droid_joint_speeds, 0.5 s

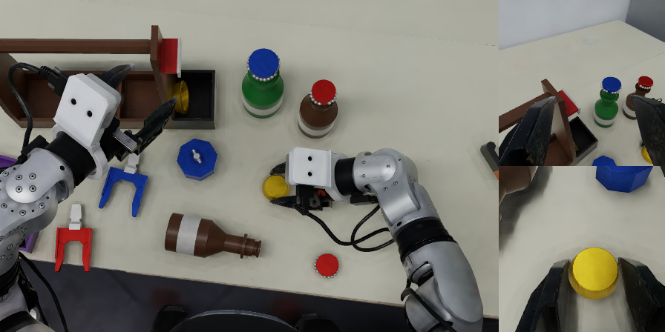R joints -53 -28 49 45 22 -8 64, 302 -13 11, -7 80 -59, 100 7 -1, 37. L joints -44 53 21 -27 -77 77 2, 337 140 259, 82 -49 -30, -51 -86 2, 57. Camera 80 3 967, 25 3 -97, 11 -99 0

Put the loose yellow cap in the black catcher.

[0.07, -0.15, -0.16, -0.95, 0.25, 1.00, -0.69, 1.00, 0.44, -0.06, 0.18, -0.13, 0.31, -0.31, -0.38, 0.30]
